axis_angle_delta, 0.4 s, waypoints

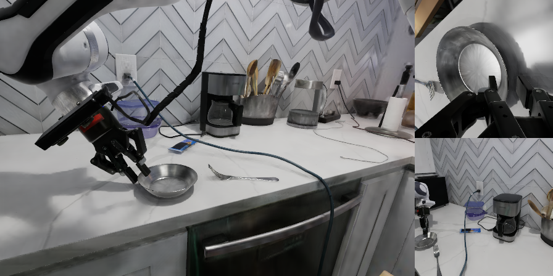R 501 207 32, -37 -48 -80, 47 64 -60, 26. Camera 52 327 269, 79 -53 -31, -54 -84 5

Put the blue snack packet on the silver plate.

position: 2.0 0.9 3.4; rotation: -0.41 -0.89 0.21 0.5; gripper: 2.6
